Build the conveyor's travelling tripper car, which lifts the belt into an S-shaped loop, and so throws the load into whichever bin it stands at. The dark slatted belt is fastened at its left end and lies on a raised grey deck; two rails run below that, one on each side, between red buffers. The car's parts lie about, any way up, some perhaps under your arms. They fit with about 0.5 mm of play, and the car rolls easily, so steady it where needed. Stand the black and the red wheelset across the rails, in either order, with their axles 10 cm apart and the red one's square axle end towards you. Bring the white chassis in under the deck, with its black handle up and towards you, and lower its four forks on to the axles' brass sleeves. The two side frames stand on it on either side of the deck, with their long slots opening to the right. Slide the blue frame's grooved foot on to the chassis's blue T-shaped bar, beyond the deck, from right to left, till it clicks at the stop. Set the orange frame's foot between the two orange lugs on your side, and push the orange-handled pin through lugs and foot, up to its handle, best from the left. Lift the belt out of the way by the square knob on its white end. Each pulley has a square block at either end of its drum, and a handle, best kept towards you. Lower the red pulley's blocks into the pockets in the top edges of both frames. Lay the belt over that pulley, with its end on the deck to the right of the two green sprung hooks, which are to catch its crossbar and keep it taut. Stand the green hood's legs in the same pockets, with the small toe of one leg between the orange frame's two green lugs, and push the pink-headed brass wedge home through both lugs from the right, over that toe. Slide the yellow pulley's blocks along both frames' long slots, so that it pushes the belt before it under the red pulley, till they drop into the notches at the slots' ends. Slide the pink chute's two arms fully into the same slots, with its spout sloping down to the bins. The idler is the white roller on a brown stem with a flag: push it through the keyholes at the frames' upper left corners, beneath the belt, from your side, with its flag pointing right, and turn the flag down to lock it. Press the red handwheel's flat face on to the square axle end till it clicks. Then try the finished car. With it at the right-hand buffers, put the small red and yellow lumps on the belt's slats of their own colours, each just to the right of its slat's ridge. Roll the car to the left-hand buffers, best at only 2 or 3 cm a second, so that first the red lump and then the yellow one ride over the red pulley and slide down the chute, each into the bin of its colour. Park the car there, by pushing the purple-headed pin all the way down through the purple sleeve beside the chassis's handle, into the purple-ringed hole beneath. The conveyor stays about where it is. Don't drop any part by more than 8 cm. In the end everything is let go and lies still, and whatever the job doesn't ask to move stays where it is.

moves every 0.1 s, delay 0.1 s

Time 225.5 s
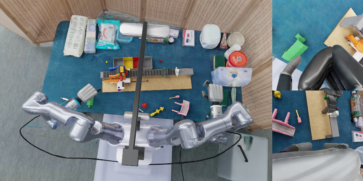C573 R608784340457579544511457589027e619712286 L437805338521596516572474564074e393718306

L484502497488491491500
L484503497488491491500
L484503497487490491500
L483504497487490491500
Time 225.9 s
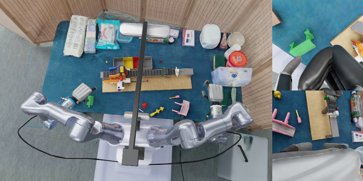C573 R608784340457579544511457589027e619712286 L431806337535594501558477578074e392716305

L483504497488491492500
L483505496488491492500
L484504496487490491500
L483504496487490492500
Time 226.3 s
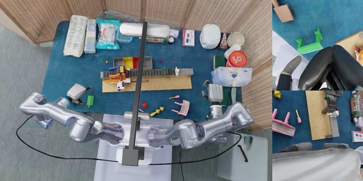C573 R608784340457579544511457589027e620712285 L426807335549586490543486589074e392715304

Re502499494 L483504496488490493500
Re502498494 L485505496490491494500
L490504497493494496500
L496505498496497498500
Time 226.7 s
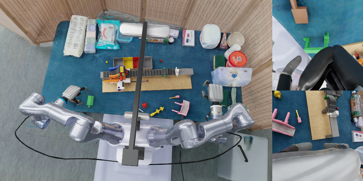C573 R608784340458579544511457589027e620712284 L420809334560578484529497596074e392715304

L500506498497498498500
L502507497497498498500
L502507498498498498500
L502507498498498498500
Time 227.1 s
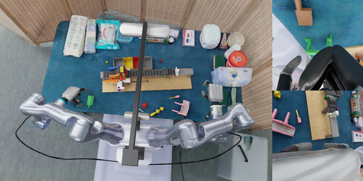C573 R608784340457579544511457589027e620712284 L420811333563575482526501597074e392716304

L502505499498498499500
L501502500
hold
hold
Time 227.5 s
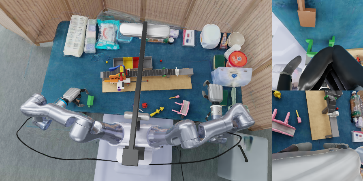C573 R608784340457579544511457589027e620712284 L420813332565574482524503597074e392718303

L500500502
L500500502
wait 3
L504504500
L507507499
